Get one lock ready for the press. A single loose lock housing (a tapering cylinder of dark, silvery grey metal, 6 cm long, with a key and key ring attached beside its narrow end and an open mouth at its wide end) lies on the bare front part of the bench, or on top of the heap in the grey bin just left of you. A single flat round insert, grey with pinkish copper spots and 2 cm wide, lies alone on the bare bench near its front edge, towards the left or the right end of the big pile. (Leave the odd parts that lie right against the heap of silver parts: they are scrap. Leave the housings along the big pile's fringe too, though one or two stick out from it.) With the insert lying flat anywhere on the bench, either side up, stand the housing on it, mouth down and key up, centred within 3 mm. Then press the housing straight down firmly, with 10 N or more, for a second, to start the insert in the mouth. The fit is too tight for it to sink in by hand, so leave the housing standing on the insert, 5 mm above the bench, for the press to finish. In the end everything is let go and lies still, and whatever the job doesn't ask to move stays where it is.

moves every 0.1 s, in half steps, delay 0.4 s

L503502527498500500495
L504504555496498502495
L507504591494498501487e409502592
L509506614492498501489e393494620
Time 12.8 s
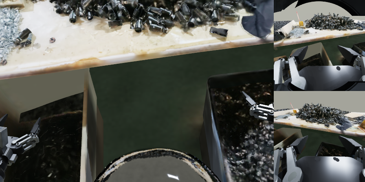C559 R567690364463527589592500538099e597700214 L406694350518529594598498482099e412705196

L505508627490498503481
L504506633490496501486
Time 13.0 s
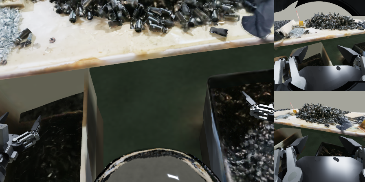C559 R567690364463527589592500538099e597700214 L406694354517530594598498483097e408705200

L499504629490496503480e405444640
L498508621490496503486e426440632
